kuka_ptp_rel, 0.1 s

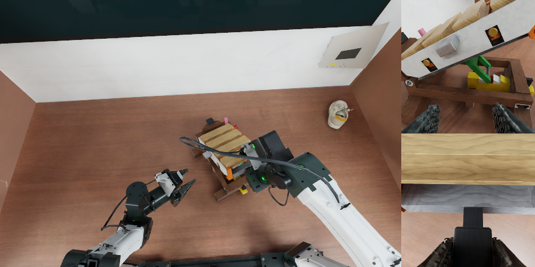R joints 24 75 70 -66 0 1, 256 -134 211, 29 13 -95, 40 -92 0, 26. L joints -11 81 12 53 46 11, 279 74 160, 53 -83 -17, -84 -54 -1, 43. Camera 57 43 865, 48 -3 -88, -7 -100 -1

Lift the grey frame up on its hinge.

R: PTP_REL {A1 0.15, A2 -0.70, A3 -1.22, A4 0.93, A5 0.18, A6 0.09}
R: GRIP(0.0)
